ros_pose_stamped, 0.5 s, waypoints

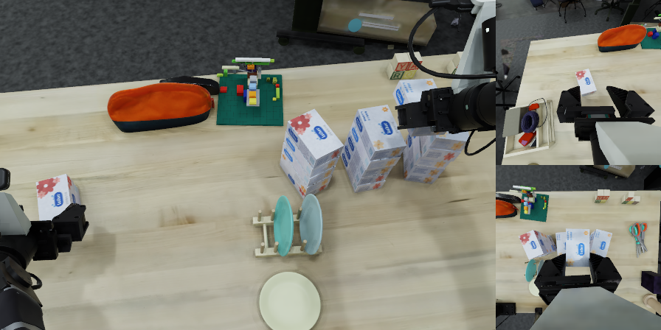R 378 -250 234, 53 5 -85, 5 -100 -3, 58. L 323 412 143, 81 3 -59, -3 -99 -10, 79. Camera 19 90 768, 49 -5 -87, -11 -99 0
right_pose: {position: {x: 0.3782, y: -0.2504, z: 0.2341}, orientation: {x: -0.961, y: -0.018, z: -0.274, w: 0.020}}
right_gripper: {position: 0.0582}
left_pose: {position: {x: 0.3230, y: 0.4118, z: 0.1435}, orientation: {x: -0.891, y: 0.036, z: -0.451, w: 0.036}}
left_gripper: {position: 0.0795}

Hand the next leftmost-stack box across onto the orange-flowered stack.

right_pose: {position: {x: 0.3884, y: -0.2801, z: 0.2379}, orientation: {x: -0.951, y: 0.120, z: -0.281, w: -0.036}}
right_gripper: {position: 0.0423}
left_pose: {position: {x: 0.3221, y: 0.4263, z: 0.0994}, orientation: {x: -0.903, y: -0.115, z: -0.411, w: 0.046}}
left_gripper: {position: 0.0803}
